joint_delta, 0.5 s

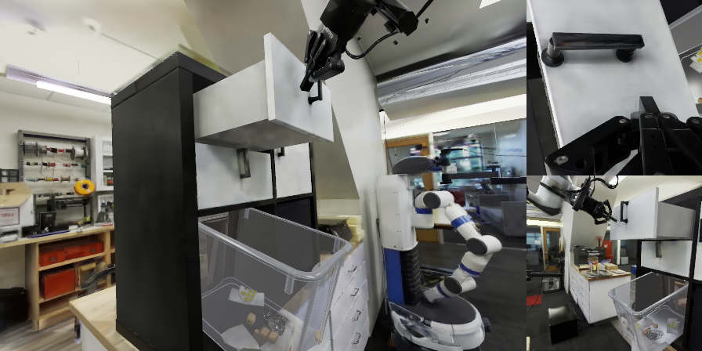R joints 63 -30 -25 -122 -73 106 -3, 539 89 609, 73 -47 -49, -40 28 -87, 0. Camera 370 518 398, 57 -82 5, -82 -57 -6

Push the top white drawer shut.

R500503499506502501497501
